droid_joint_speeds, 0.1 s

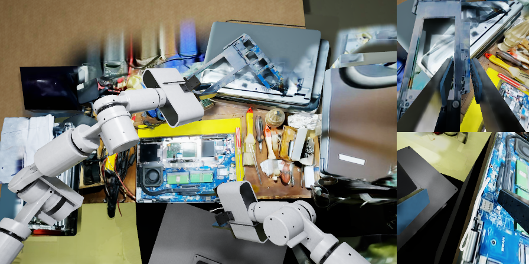R joints -9 99 -25 -55 -34 -43 79, 361 41 21, -27 66 -71, 75 60 27, 94. L joints -146 -87 144 -64 -42 59 -8, 688 135 131, 48 -45 -76, -63 -77 6, 21. Camera 482 -28 889, 11 20 -97, 30 -94 -16

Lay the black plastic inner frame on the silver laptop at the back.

[0.00, 0.00, 0.00, 0.00, 0.00, 0.00, 0.00, 0.00, -0.17, -0.53, 0.02, 0.93, 0.40, -0.30, -0.34, 1.00]
